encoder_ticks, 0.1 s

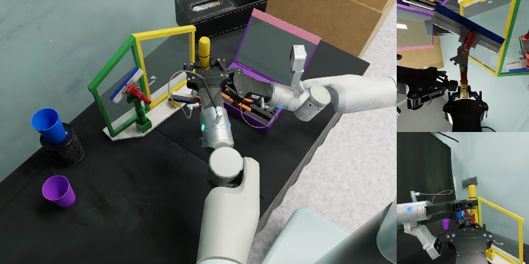R joints 18 30 -49 -93 31 -28 -6, 495 5 243, 74 58 34, 63 -77 -5, 0. L joints -58 45 85 -101 120 20 -16, 531 7 287, 73 -68 9, 68 73 0, 22. Camera 213 419 840, 33 -40 -86, -78 -63 0
2251,2385,1487,992,2404,1728,1984,0,1385,2562,3010,895,3410,2271,1871,22

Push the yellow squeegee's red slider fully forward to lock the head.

2242,2396,1489,984,2404,1722,1982,0,1385,2562,3010,895,3410,2271,1871,0
